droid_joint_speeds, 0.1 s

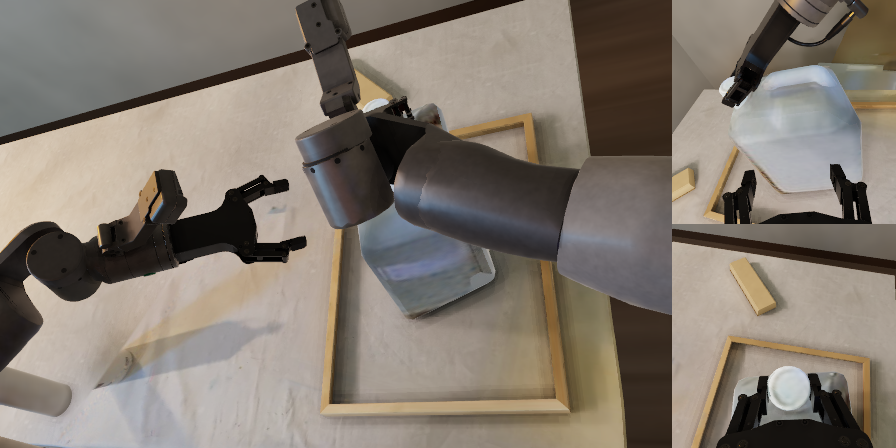R joints 89 20 -87 -96 124 24 -62, 547 72 232, 72 30 -62, 38 -93 0, 37. L joints -79 90 86 -122 -63 12 -29, 415 165 224, 50 -75 -44, -87 -45 -22, 71. Camera 142 -207 717, 41 48 -78, 22 -88 -43

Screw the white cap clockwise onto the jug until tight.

[0.01, -0.42, 0.01, 0.23, 0.22, -0.48, -0.74, 1.00, 0.00, 0.00, 0.00, 0.00, 0.00, 0.00, 0.00, 0.00]
